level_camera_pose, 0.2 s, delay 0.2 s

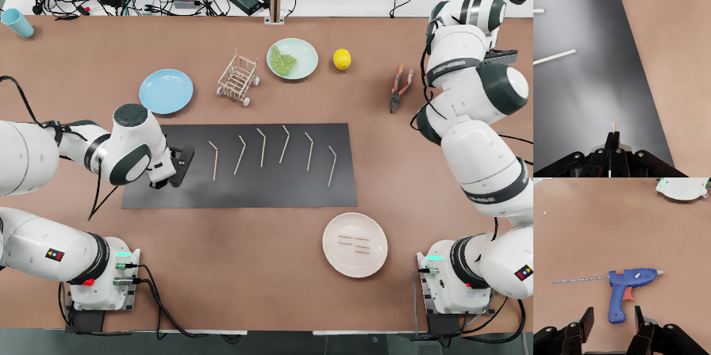R 697 924 625, 14 74 -66, -98 0 -21, 54. L -308 937 354, -4 100 -4, -30 -5 -95, 3. Camera 1017, 0 93 36, 100 0 0
R674731406514574434402500479054 L423734339496600496470495405003

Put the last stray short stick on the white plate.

L442732331498600497472497404000
